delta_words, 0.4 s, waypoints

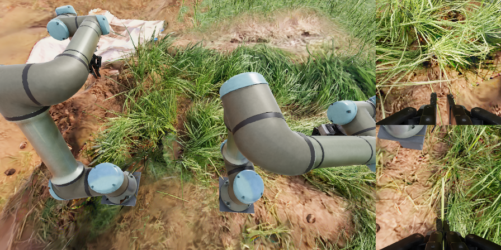R 559 777 309, -21 97 -9, -11 6 99, 3. L -488 775 727, 12 94 -32, -55 -20 -81, 16. Camera 1142, 1 88 48, 100 -1 0

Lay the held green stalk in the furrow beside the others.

R left 113 up 74 away 91 tipaway 9 ccw 20 tipleft 12 close 3 L right 98 up 60 near 21 tipnear 1 cw 17 tipright 15 open 1
